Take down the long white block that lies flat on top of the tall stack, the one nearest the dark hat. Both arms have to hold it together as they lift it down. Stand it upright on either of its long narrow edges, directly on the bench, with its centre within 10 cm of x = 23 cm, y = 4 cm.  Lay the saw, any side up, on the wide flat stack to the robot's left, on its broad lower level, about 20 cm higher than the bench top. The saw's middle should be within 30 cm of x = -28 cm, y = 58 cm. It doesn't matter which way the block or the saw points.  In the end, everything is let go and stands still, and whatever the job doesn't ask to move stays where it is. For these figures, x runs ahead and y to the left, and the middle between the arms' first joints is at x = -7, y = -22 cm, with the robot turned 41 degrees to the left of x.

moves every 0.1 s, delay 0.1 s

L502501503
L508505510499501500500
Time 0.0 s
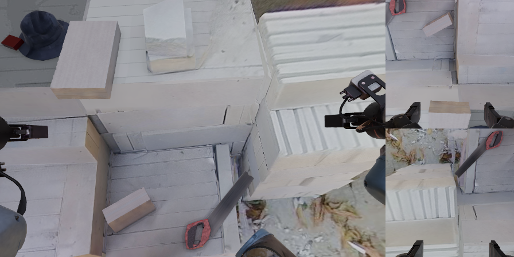C561 R594640331501588548400502498088 L406644323497589545400499495087

L517512521498501499500
L529521535497502498500
L542532549496503497500
L557544561495504497500
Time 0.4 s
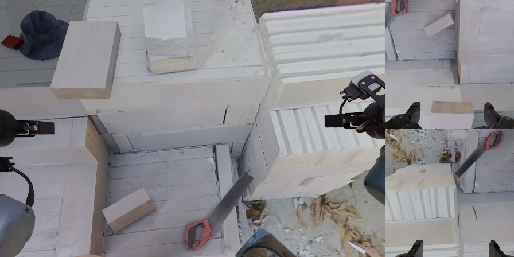C561 R594640331501588548400502498088 L409646328498590544400500496087

L571558570494504497500
L585572575492505497500
L570560558494504497500
L580572558493504497500
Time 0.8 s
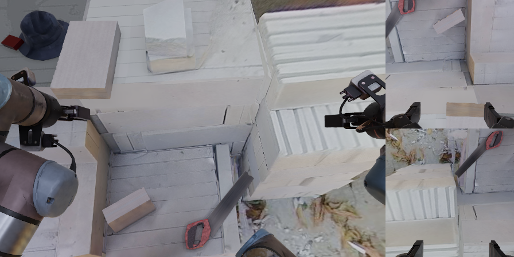C561 R594640331501588548400502498088 L425658344502592539400502499087

L590587556492505497500
L574572543493504498500
L588590541492505498500
L599608536491505498500
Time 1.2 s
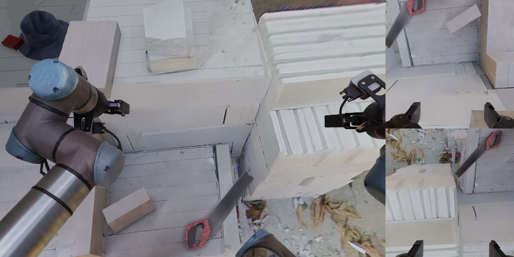C561 R594640331501588548400502498088 L444676357506594534400505503087

L581590526493504499500
L592610520492505499500
L568583511494503499500
L580605504492504499500
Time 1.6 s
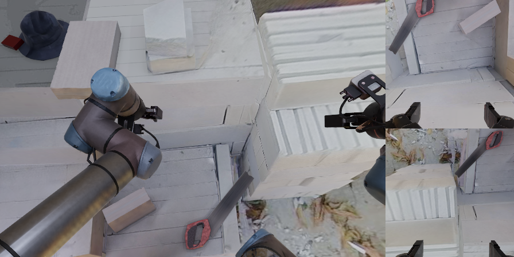C561 R594640331501588548400502498088 L466699365508596527400506506087

L560581500494503500500
L574607491492504500500
L556584491494503500500
L567610480492504501500
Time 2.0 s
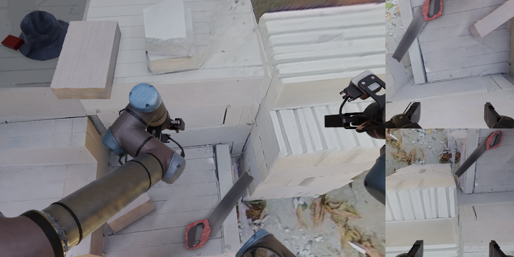C561 R594640331501588548400502498088 L482721365509597522401507509087

L550586482494503501500
L559611469492504501500
L562632454491504502500
L550610460493503501500
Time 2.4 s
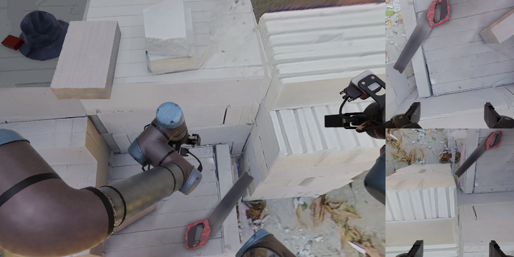C561 R594640331501588548400502498088 L497745361509598516401507512087

L549626446492504502500
L533593458494503502500
L531608444493504503500
L525620432492504503500
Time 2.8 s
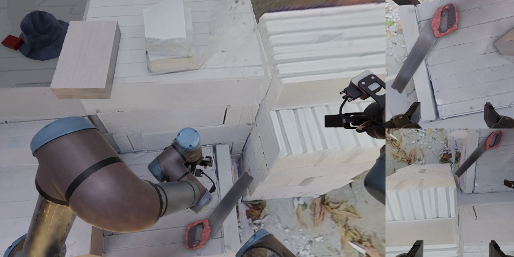C561 R594640331501588548400502498088 L509773350508599509401507514087

L518598442494503503500
L512607432493503503500
L504609425493503504500
L500586440494503503500
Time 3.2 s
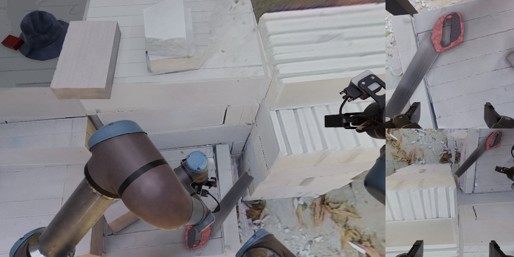C561 R594640331501588548400502498088 L514798335506600503402505517087

L494588434494503504500
L487586433494503504500
L481586430495503504500
L477581432495503504500
